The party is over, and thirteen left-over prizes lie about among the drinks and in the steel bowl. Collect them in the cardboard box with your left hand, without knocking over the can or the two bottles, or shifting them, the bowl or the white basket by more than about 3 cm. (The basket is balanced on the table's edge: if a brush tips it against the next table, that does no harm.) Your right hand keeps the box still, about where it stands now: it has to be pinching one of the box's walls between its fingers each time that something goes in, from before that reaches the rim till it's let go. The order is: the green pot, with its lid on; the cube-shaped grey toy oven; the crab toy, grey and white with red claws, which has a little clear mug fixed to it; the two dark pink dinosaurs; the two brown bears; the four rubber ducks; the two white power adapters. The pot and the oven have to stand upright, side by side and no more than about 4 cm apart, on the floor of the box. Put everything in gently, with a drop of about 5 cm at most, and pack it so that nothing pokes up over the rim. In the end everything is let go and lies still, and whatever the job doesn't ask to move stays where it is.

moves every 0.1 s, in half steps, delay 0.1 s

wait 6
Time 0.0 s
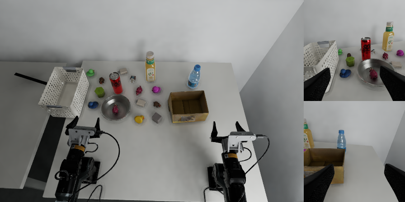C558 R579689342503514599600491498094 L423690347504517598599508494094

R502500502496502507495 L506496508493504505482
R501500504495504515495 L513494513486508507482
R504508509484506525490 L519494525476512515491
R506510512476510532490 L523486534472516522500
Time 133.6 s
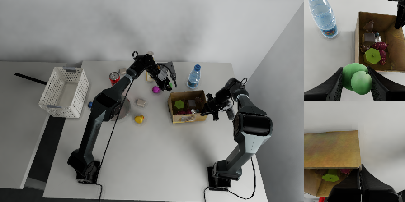C558 R560714363458591497506499400003 L519701399557582500514490401044

R499500496 L500496502
R499500496 L502496502
R499498496 L500496502
R497500495 L500496502
R499498496 L500496502
R499498496 L500496502
R499498496
R497500495
R499500496
R499500496
R499498496
R499498496
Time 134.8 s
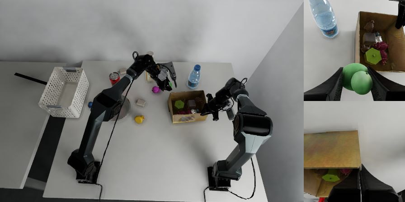C558 R560714363458591497506499400003 L519701399557582500514491401044

R499500496
R499500496
R499498496
R499498496 L518500494503506497490
R499500496 L536500488506510493490
R499500496 L561502477510518490490
R499498496 L579508469511522488490
R499498496 L587516460511526488490
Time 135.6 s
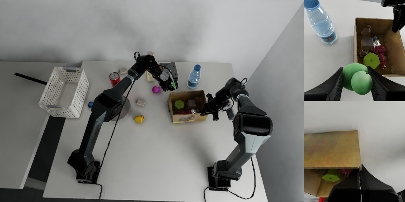C558 R560714363458591497506499400003 L524699398560580500508494400044

R497500495 L585526458511528488490
R499500496 L582530455511528488490
R499498496 L580532455513528489490
R499498496 L576532456511526488490
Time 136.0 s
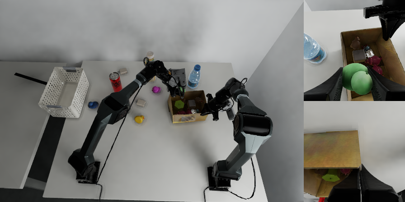C558 R560714363458591497506499400003 L537702390565576495492500400044

R497500495 L571530457510526490490
R497500495 L567530458510524490490
R499498496 L560528460510522490490
R499498496 L555526463510520490490
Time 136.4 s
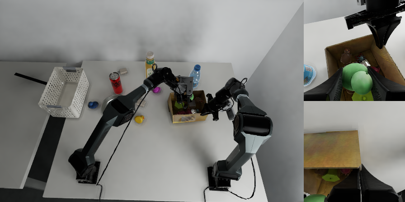C558 R560714363458591497506499400003 L548706384568573490478507403044

R499500496 L551524466509520490490
R499498496 L545524471508518492490
R499498496 L541526474508516492490
R499500496 L531528480508514494490
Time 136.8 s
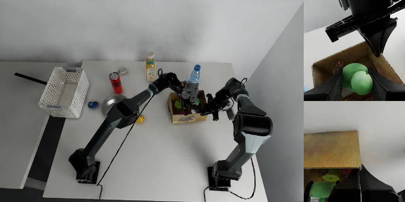C558 R560714363458591497506499400003 L555710379570570486469513406044

R499500496 L526528485506512493490
R499498496 L521524490505510495490
R499498496 L518520492503508495490
R499500496 L514512493503506497490
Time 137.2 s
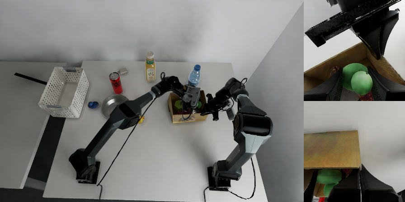C558 R560714363458591497506499400003 L558714377571569484463517409044

R497500495 L512506492
R497500495 L510504492500502498516
R499498496 L508502492498502498516
R499500496 L506502493498502498514
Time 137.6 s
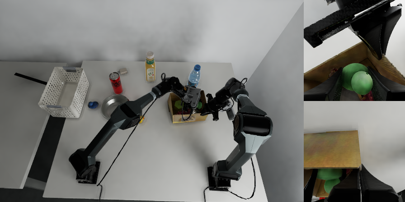C558 R560714363458591497506499400003 L559715377571569484462518409045

R499500496 L506502493
R499498496 L505504495
R499498496 L503504495
R499498496 L503504497
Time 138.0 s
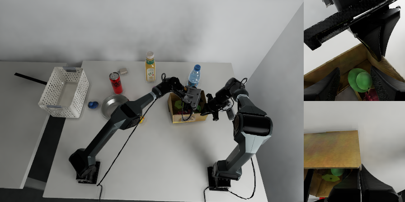C558 R560714363458591497506499400003 L560715376572568483462518409058

R499498496 L492500500501500504500
R499500496 L479498501500500508500
R499498496 L460496503499500514500
R499498496 L444490504498500518500
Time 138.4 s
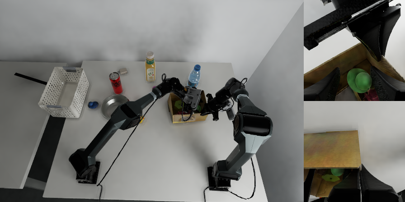C558 R560714363458591497506499400003 L560716376571568483461518410058

R497498495 L426476508496496520500
R497500495 L415466514495494521500
R499500496 L407460522496490520500
R499498496 L403460523496490520500
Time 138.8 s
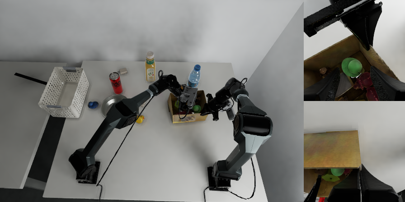C558 R560714363458591497506499400003 L550713376564574482460513409058

R499498496 L401466523496490520500
R499500496 L401472523498490520500
R499500496 L399482522497490522500
R499500496 L397488522495490521500
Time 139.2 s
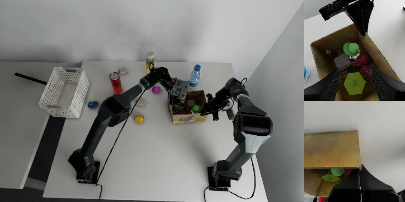C558 R560714363458591497506499400003 L538706379560578485464510407058

R499498496 L395494521495488521500
R499498496 L393500521495488521500
R499500496 L393506521495488521500
R499500496 L393512519495488521500
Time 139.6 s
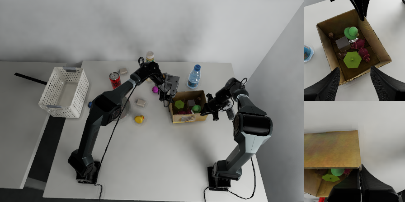C558 R560714363458591497506499400003 L523702384554583489470507405058

R499498496 L392518516495488523500
R499498496 L390520516495490523500
R497498495 L391524512495490523510
R499500496 L389526510494488525510
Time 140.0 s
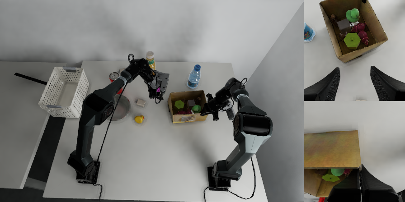C558 R560714363458591497506499400003 L508702387548587492476504403061

R499500496 L390528508494488525505
R499498496 L388528507494488525500
R499498496 L388528505492486527500
R497500495 L386530505492484527500
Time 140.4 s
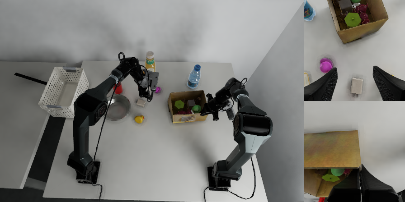C558 R560714363458591497506499400003 L494703390542591495483503402068

R497500495 L385530501492484527500
R499498496 L384532498492484527500
R499498496 L384530496493484529500
R499500496 L382530494493482529500
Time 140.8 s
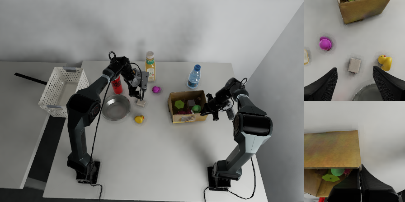C558 R560714363458591497506499400003 L479704391534594498490502400068

R499500496 L383530492496482528500
R499498496 L382532494496482528500
R499500496 L383532492496482528500
R499500496 L381532490493482529500
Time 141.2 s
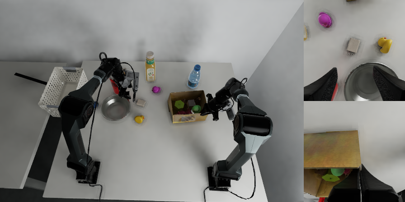C558 R560714363458591497506499400003 L464704391525597502499502400068

R499498496 L380534485491482529500
R499498496 L381536481491484529500
R499498496 L381538481489484528500
R497500495 L381538481489486528500
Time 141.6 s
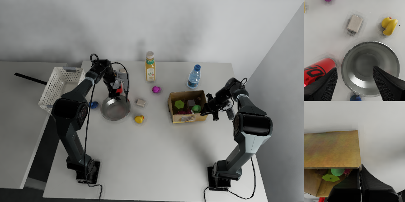C558 R560714363458591497506499400003 L451705390517598504507503400068

R499500496 L378540485488488526500
R499500496 L378540485488490524500
R499498496 L378542487487492522500
R499498496 L386542487487494520500
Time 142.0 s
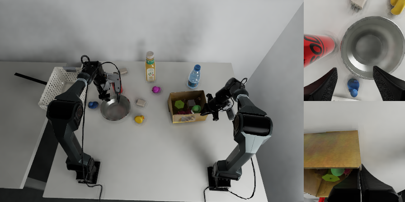C558 R560714363458591497506499400003 L435708389509599505516503401068

R499498496 L411538484486496517500
R499500496 L422540482486498515500
R497500495 L426540481484498515500
R499498496 L428542482484498515500
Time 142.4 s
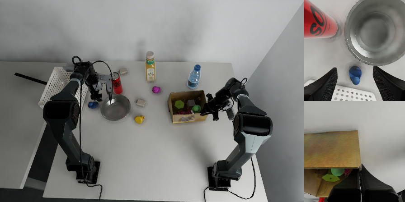C558 R560714363458591497506499400003 L424709390506600506519504402068

R499498496 L432542483484498515500
R497498495 L441542480482500514500
R497500495 L447544480483500513500
R499500496 L451542479481500512500
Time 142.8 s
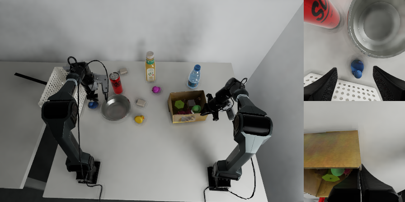C558 R560714363458591497506499400003 L419709390505600507521505402068

R499498496 L451542479481500512500
R499498496 L452542477481500512500
R499500496 L451540479483500513500
R499500496 L455538480483500513500
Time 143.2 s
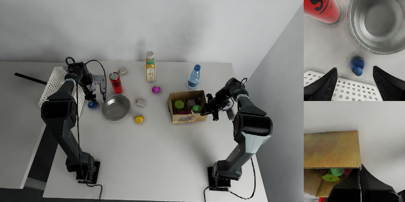C558 R560714363458591497506499400003 L416711390504600506522505403068

R499500496 L462536479483502513500
R499498496 L466536478483502511500
R499498496 L468534478483502511500
R499500496 L468534478483502511500
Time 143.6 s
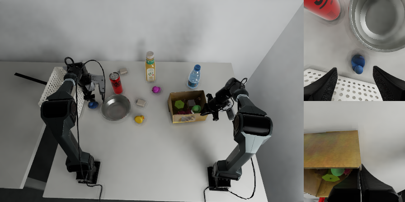C558 R560714363458591497506499400003 L415711390504600506522505403068

R497498495 L470536479483502511500
R499498496 L474530480486502509500
R499500496 L483518484490500506500
R499500496 L492508490493500503500
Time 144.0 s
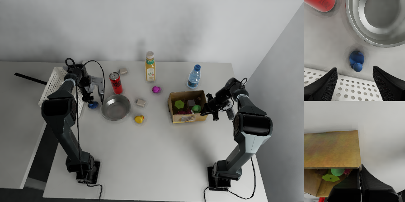C558 R560714363458591497506499400003 L411715389500600501522501402068

R499498496 L497502495
R499498496 L499500496
R499500496
R499500496
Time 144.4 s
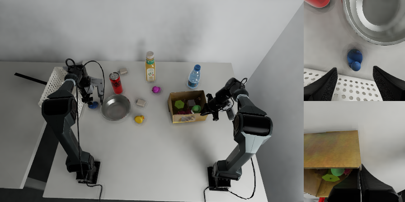C558 R560714363458591497506499400003 L411716388500600499521499402068

R499498496
R499498496
R497500495
R499500496
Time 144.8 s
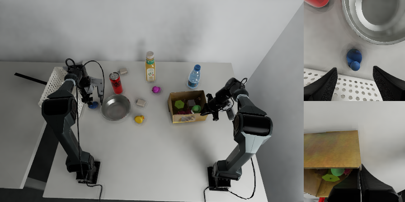C558 R560714363458591497506499400003 L411715388500600498521499402068

R499498496
R499498496
R499500496
R497500495
R499498496
R499498496
R499498496
R499500496
R499500496
R499498496 L505518505503500495500
R499498496 L510534510507500489500
R497500495 L508552510507500487500
R499500496 L506562508507502489500
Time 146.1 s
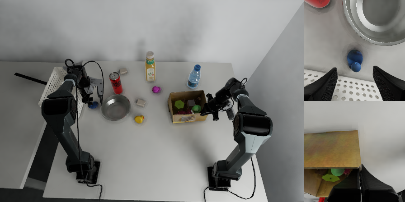C558 R560714363458591497506499400003 L411717388502600500521499402068

R499498496 L503560503504502491500
R499498496 L502556500502502490500
R497500495 L504550499502502490500
R499500496 L507544497502500492500
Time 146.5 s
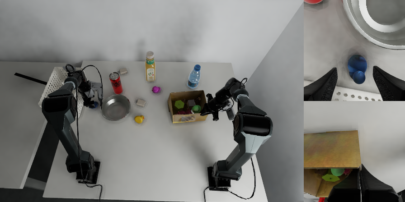C558 R560714363458591497506499400003 L411726389507600501520500402068

R499498496 L507536495500500492500
R499498496 L505532495500500492500
R499500496 L505524495499498494500
R499500496 L505518495
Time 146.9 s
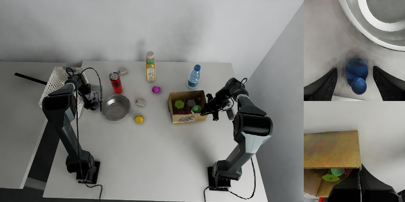C558 R560714363458591497506499400003 L411731388510600501519499402068

R499498496 L505512497501498496460
R499498496 L507510497501498496460
R499498496 L507508497501498496460
R499500496 L507508497500498498465
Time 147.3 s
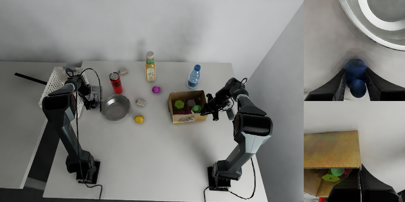C558 R560714363458591497506499400003 L411732388510599501519499402032

R497500495 L507508497500498498472
R497500495 L507508497500498498472
R499498496 L505506497498498498473
R499498496 L510496492495496495490
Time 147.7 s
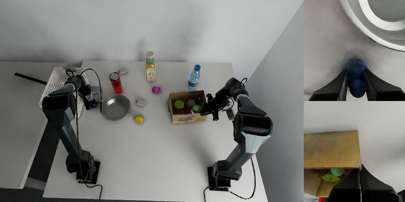C558 R560714363458591497506499400003 L411733388511599502520499402028

R497500495 L514486485491494494490
R499500496 L524466485489488493490
R499498496 L530446486488484491490
R499498496 L540428495490480491490
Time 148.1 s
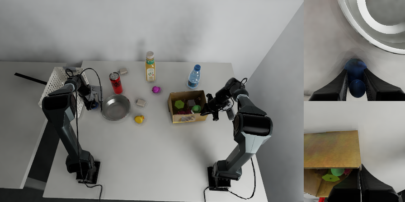C558 R560714363458591497506499400003 L412732387513599498524495403028

R499498496 L550414507495480493490
R499500496 L561414510499480494490
R499500496 L570420508499478494490
R499498496 L579430504498478491490
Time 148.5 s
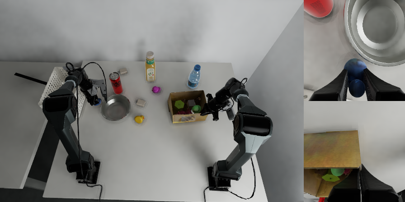C558 R560714363458591497506499400003 L419721387517599496535490407028

R499498496 L584438501498478491490
R497500495 L589446496498480491490
R499500496 L592450494497482493490
R499498496 L592454490497482493490
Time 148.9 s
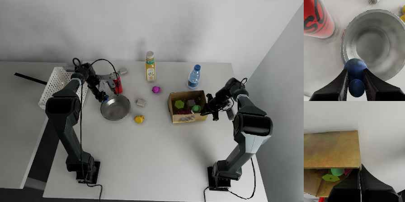C558 R560714363458591497506499400003 L432715387520598496545487412027

R499500496 L592456490497482493490
R499500496 L594456491498482491490
R499498496 L594456491498482491490
R499498496 L595456489498482491490
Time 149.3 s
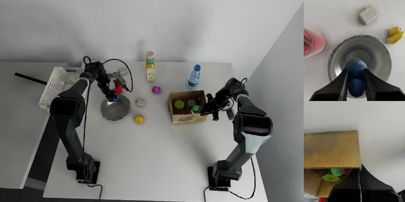C558 R560714363458591497506499400003 L446711386523597495553484417027

R497498495 L595458489498482491490
R497500495 L595460489498482491490
R499500496 L595460489498482491490
R499498496 L595464487498482491490
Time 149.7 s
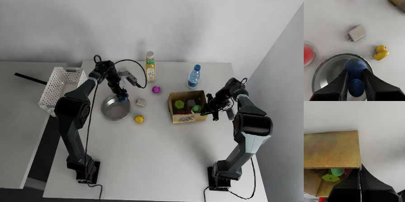C558 R560714363458591497506499400003 L460707384525597496561481423027

R499498496 L597468487498482491490
R499500496 L597470487496482491490
R499500496 L597470489498482491490
R499498496 L597468489498482489490
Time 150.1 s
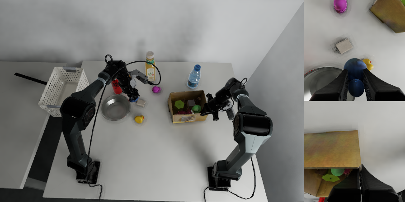C558 R560714363458591497506499400003 L475704382528596496567478429027

R499500496 L597468487498482489490
R499500496 L597466487500482490490
R499498496 L597466487500480490490
R499498496 L599466488500480490490
